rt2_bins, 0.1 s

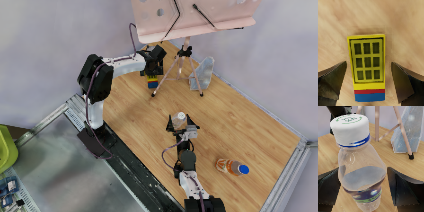R 335 38 137, 69 71 11, 72 -69 -5, 79. L 467 358 39, 38 40 -83, 73 -68 0, 85. Camera 151 -2 750, 24 23 -94, 69 -73 0

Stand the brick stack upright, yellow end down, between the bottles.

0 123 123 130 127 129 128 1 128 128 128 128 128 128 0
